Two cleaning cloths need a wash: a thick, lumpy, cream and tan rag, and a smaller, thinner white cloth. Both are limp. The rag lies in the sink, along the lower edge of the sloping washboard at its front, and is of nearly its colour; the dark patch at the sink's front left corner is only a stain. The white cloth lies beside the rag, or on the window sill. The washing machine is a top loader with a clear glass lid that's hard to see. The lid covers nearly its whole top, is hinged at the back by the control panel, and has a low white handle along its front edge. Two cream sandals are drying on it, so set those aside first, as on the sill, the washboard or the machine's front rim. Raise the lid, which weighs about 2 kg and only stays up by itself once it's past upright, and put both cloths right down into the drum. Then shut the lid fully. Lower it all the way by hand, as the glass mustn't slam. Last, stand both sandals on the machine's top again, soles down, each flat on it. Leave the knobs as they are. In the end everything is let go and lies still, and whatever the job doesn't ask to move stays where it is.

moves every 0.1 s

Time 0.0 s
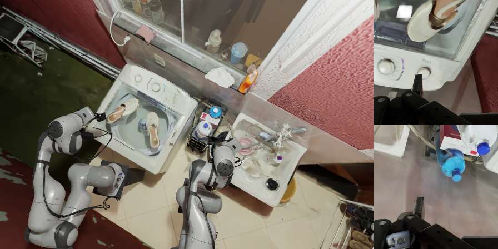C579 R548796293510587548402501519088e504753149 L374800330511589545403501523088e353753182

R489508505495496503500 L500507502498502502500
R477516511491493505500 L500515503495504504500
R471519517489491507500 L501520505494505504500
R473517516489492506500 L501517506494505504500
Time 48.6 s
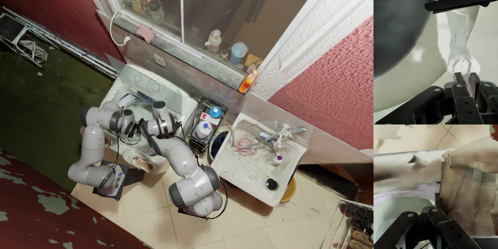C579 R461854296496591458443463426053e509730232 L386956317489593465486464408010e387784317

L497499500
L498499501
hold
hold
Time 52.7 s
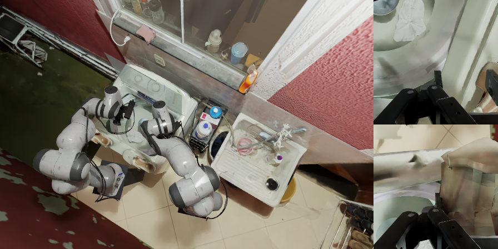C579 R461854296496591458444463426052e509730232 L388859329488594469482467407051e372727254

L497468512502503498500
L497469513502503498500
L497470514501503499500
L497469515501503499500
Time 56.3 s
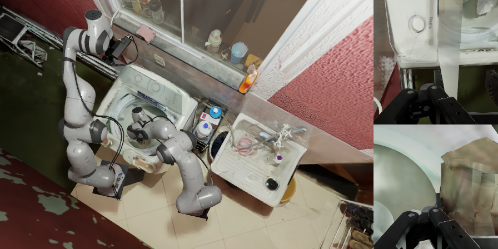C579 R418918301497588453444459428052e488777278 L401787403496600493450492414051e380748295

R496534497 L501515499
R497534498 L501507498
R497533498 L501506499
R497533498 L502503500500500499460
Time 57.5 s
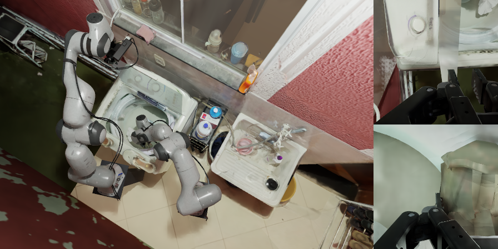C579 R416954297497588453444460428052e480806280 L401791402496600493450492414022e380746293

R498508500
R498511500
R498510500
R498507501
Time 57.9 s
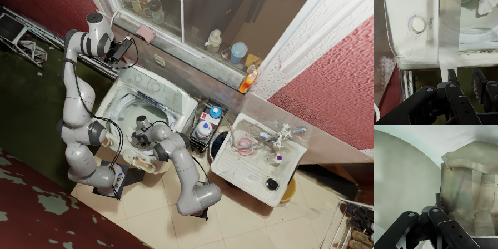C579 R416957297497588453444460428052e479809280 L401791402496600493450492414022e380746293

R498506500
R498507500
R498507500
R498504501
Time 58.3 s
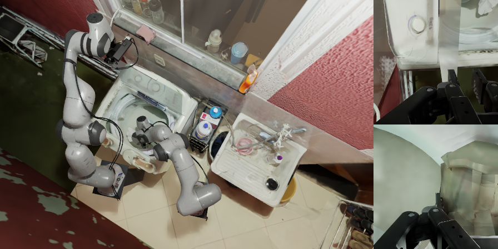C579 R416960296497588453444460428052e479811280 L401791402496600493450492414022e380746293

R498501501
R498499501
hold
hold
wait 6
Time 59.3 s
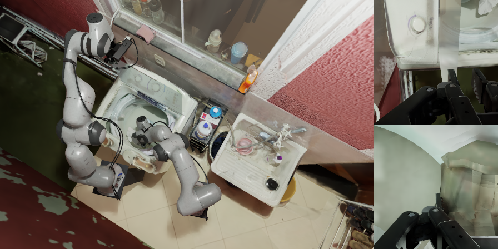C579 R415960296497588453444460427052e479811280 L401791402496600493450492414022e380746293

R500500500500500500524
R500499500500500500524
R500499501500500500524
R500499501500500500517
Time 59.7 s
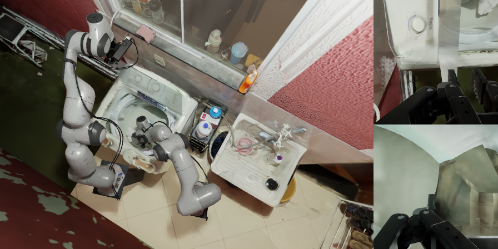C579 R415960297497588453444460427070e479810280 L401791402496600493450492414022e380746293

R501493501500500500509
R501487501
R502465503
R503448505
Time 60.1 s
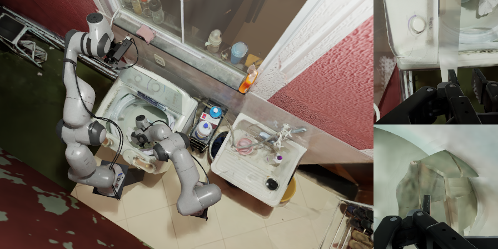C579 R416951298497589454444461427075e480803280 L401791402496600493450492414022e380746293

R504438505
R505440505
R503446503
R503445503
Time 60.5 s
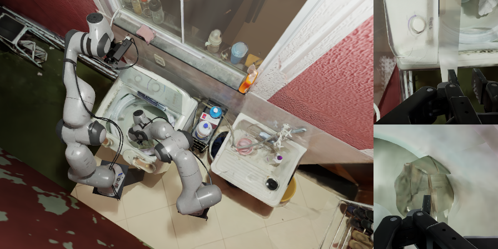C579 R417927301497589454444460427075e485783279 L401791402496600493450492414022e380746293

R503443504
R504443504
R503444504
R503444504
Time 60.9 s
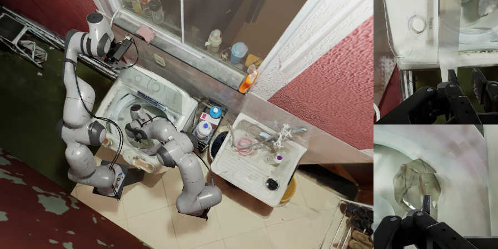C579 R418903303497589454444461427075e490767273 L401791402496600493450492414022e380746293

R503443505
R503443504
R504444503
R505444502
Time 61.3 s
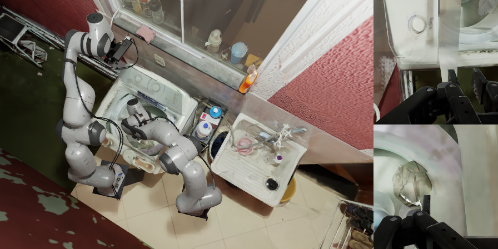C579 R420879306497589454444461427075e495755266 L401791402496600493450492414022e380746293

R506444502497500503465
R507443501495500505465
R509444500494500507467
R509444499495500507477
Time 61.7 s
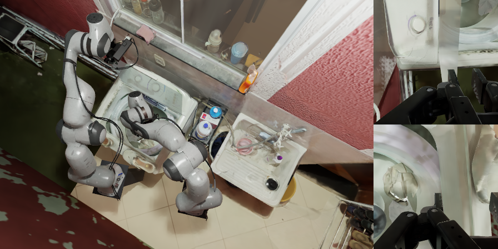C579 R424856306491586449447453430049e501746259 L401791402496600493450492414022e380746293

R509444497495500506486
R509443497495499506500
R509443498495499507500
R509443499495500507500
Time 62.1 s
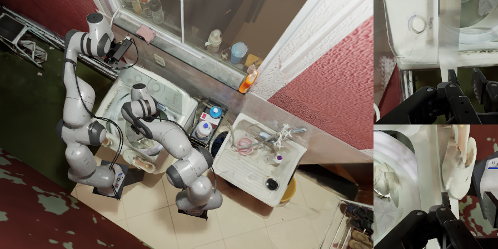C579 R428833306484582444451445433040e505740251 L401791402496600493450492414022e380746293

R510443498495500506500
R509443498495500506500
R509444498495500507500
R510444498495499507500
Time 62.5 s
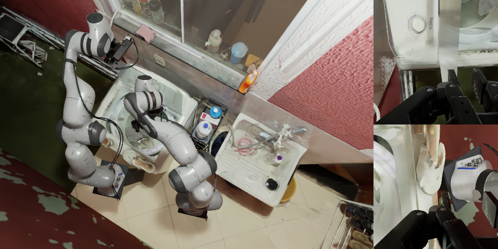C579 R432809305478576439456436437040e508737247 L401791402496600493450492414022e380746293

R510443498495499507500
R509442499495500506500
R510443499495500506500
R510443499495500506500
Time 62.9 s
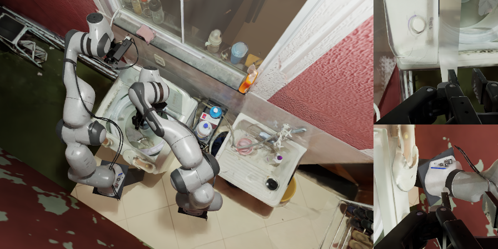C579 R436786305471570435461429441040e510736246 L401791402496600493450492414022e380746293

R505466499497500504500
R501489500
R497504500
R498502501
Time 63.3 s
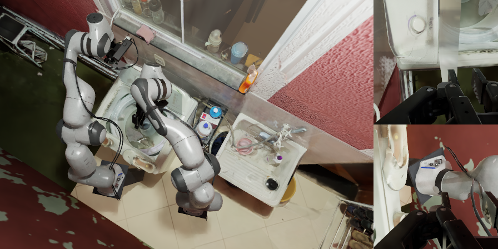C579 R437781305470568433463427443040e511736246 L401791402496600493450492414022e380746293

R500498501
hold
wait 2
L498501496501500499490
L495501492502500498490
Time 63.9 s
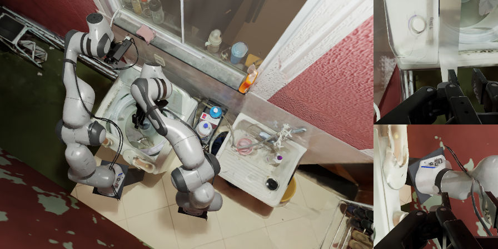C579 R437780305470568433463427442040e511736247 L401791402496600494450493414022e379744290

L490501484505500497490
L487501479506500496490
L484503474507500495490
L483503472508500495490
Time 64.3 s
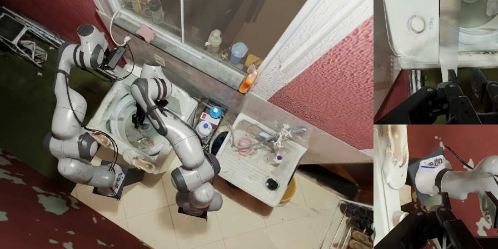C579 R437780305470568433463427442040e511736247 L396791394502600503449503414022e375734274

L482505471509500495490
L482506470509500495490
L483507471508500495490
L483508472508500494490
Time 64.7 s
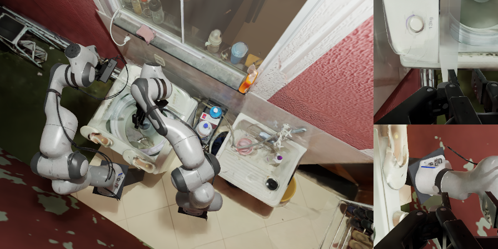C579 R437780305470568433463427442040e511736247 L389793383509598515450517415022e370727252

L483509472508500494490
L483510472509500494490
L484511473509500495490
L484512474509500495490
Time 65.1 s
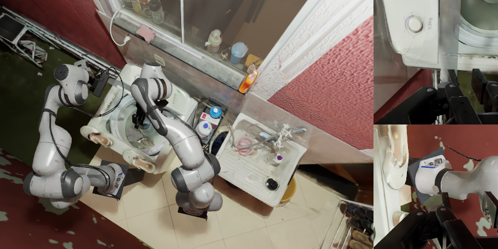C579 R437780305470568433463427442040e511736247 L383796371516595527452531418022e366727234

L485513475509500495490
L485514475509500495490
L485515475509500495490
L485515476509500494490
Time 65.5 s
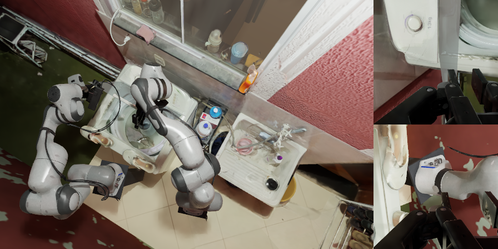C579 R437780305470568433463427442040e511736247 L376802361522590538454544423022e362730217

R490504508501503503500 L486516477509500494490
R480508516502506506500 L486517478509500494490
R475512520503508508500 L487518479509500495490
R476512518503508508500 L487518479509500495490
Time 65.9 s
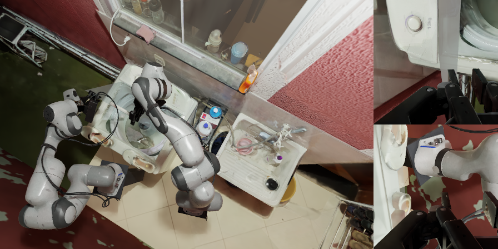C579 R429784311458567438465426443040e511737248 L371809351528583548458556429022e358736203

R478512518504508507500 L489517482508500495490
R479513519503508507500 L491515486507500495490
R481515519502506505500 L495509492505500497490
R482517520501503503500 L497505496503500498490
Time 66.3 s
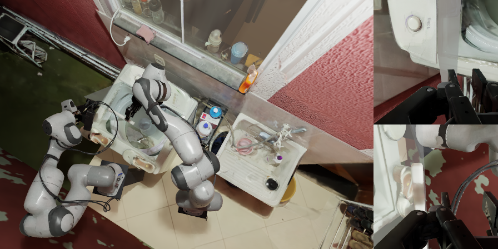C579 R421789319447565445466425444040e511738250 L367815345532577555461563433022e354742195

R483518521502502502500
R484518522502503502500
R485518520502503502500 L501499502
R485519520501503503500 L501499502
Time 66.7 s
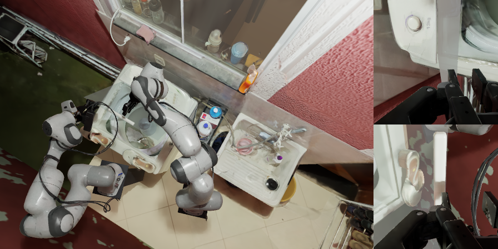C579 R414797327443564448467424444040e509743256 L367815345532577555461564434022e354742194

R482522514501502502500 L501499502
R482522507 L501499502
R488512501 L501499502e504498501
R491509498 L501499502e504498502
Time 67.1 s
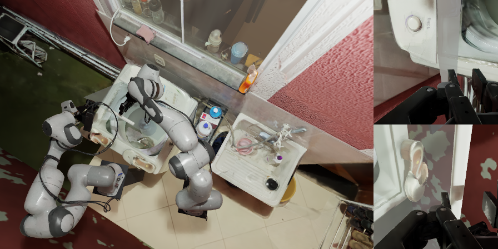C579 R407804329441563449467424444040e507746260 L367815345533577555461564434022e355742194

R494509496 L501498502
R491512494 L501498503
R490510495 L501498503
R496504498 L501498503
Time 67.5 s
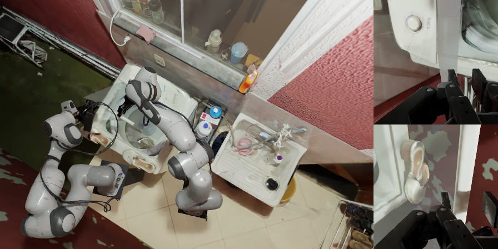C579 R404808327441563449467424444040e506746260 L367815345532577555461564434022e356742194

R498503498 L501498503
R497504497 L501498503
R496505497 L501498503
R496505497 L501498503
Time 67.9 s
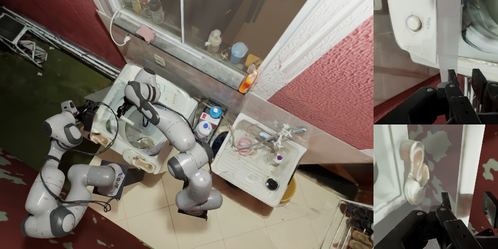C579 R403809326441563449467424444040e506746260 L367815345532577555461564434022e356742194

R497503497 L501498503
R497503497 L501498503
R498502499 L501498503
L501498503
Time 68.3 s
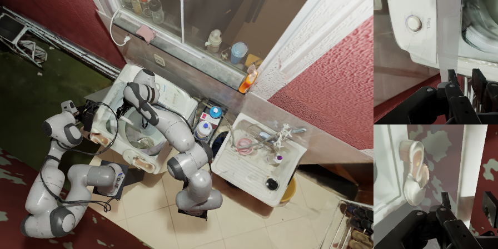C579 R401810325441563449467424444040e505746260 L367815345532577555461564434022e356742194

R501500500501501500460 L501498503e504498502
R501500500501501500460 L501498503e504498502
R501500500501501500463 L501498503
R501500500500500501472 L501498503
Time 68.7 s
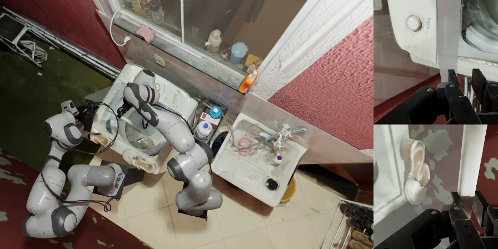C579 R402810325441564450466425444018e505745259 L367815345533577555461564434022e357742195

R500500501500500501481 L501498503
R500499500500500500484 L501498503
R500500500500500500484 L501498503
R500500500500500500484 L501498503
L501498503
L501498503
L501498503
L501498503
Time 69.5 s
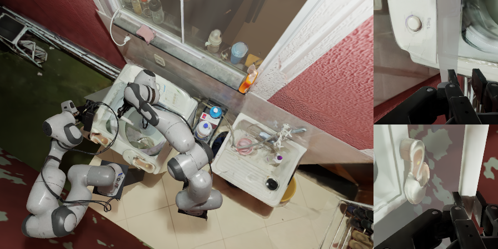C579 R402810325441563450467424444017e505745259 L367815345533577555461564434022e357742195

L501498503501500499529
L501498503501500499529
L501498502501500499529
L500499500500500499520
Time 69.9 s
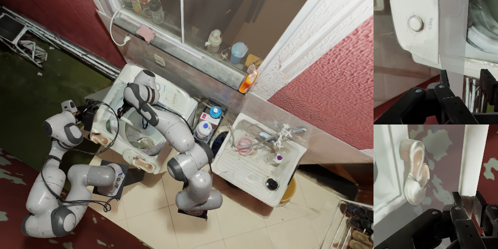C579 R401811325441563450467424444017e505745259 L368815345533576555461564434043e357742195

R501498502 L497497498500499500512
R501498502 L497494496
R501498502 L493485488
R501498502 L490477481
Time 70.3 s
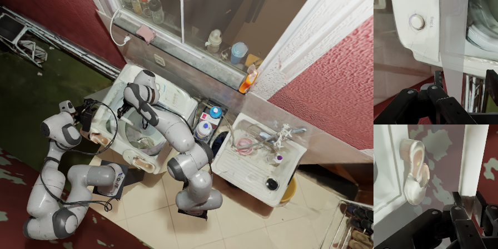C579 R401811325441563450467424444017e505745259 L366810343533576556462565434050e358743192

R498504496502500499490 L485484480497501500538
R494510491504500498490 L484496483495501499538
R490519483508500496490 L483503488494502499535
R488523480509501495490 L483500488494502499526e509497502
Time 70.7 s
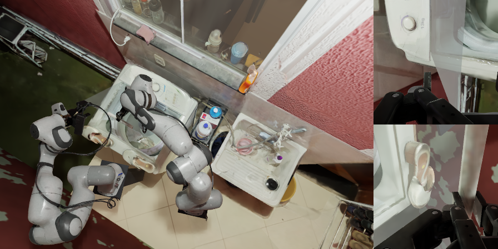C579 R399816320444569454464430439017e504743255 L359808337535579550461561431075e362747187

R488525480510501495490 L482499485494501499517e511497502
R489524482509501495490 L481500486494501499509
R490524484509501495490 L484502486494502499500
R491525484509501495490 L484503487494502499500
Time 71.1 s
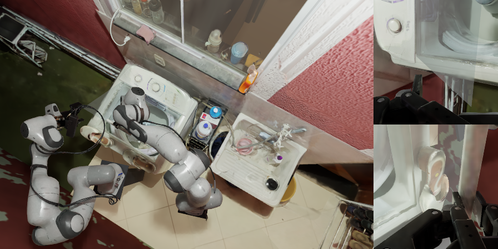C579 R394827312449578463459441430017e501739248 L352808331537583543461556427088e365745189

R491526485509501495490 L484505487494502499500
R491527486509501495490 L484506485493502499500
R492527487509500495490 L485510486493502499500
R493527488509500495490 L487511488492502499500
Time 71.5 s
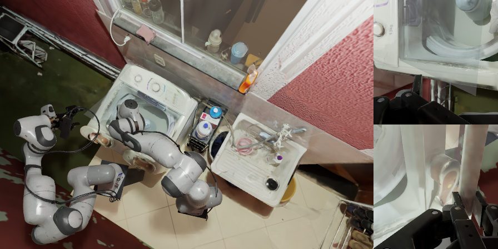C579 R390839305455585473456453424017e498738245 L347811326539586534460549423088e365743192

R494527489510501495490 L490516489492502499500
R494528490510501495490 L491516489493502499500
R495529491510501495490 L493517490493502499500
R495529492509500495490 L493518489493502499500
